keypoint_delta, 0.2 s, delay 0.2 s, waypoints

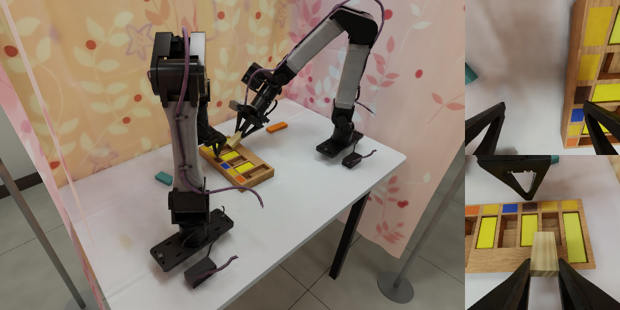R 29 526 849, -56 72 -41, -56 3 83, 29. L -90 551 733, 5 100 1, 81 -5 58, 90. Camera 608, 0 59 81, 100 0 0

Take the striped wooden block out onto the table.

R569501519484481495493479476 L500494495497500504500501500
